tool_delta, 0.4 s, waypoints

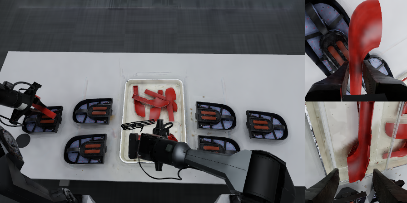R 24 755 199, 18 94 30, 2 -31 95, 54. L -433 737 330, 23 96 15, 49 -25 84, 22. Camera 856, -1 90 43, 100 2 0

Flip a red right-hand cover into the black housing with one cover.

R500500500500500500501 L507452494494497460478
